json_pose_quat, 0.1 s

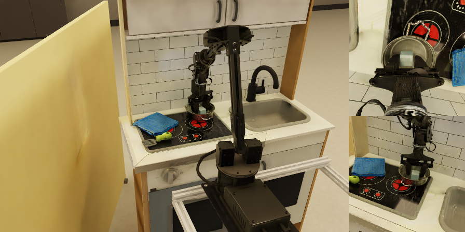R 367 -57 28, 2 0 -100, -27 96 -1, 33. Camera -497 307 528, 83 -26 -49, -30 -95 0
{"arm": {"position": [0.367, -0.057, 0.028], "rotation": [0.009, -0.134, 0.991, -0.001], "gripper": 0.033}}

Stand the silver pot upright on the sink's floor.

{"arm": {"position": [0.365, -0.057, 0.026], "rotation": [0.004, -0.138, 0.990, -0.003], "gripper": 0.034}}
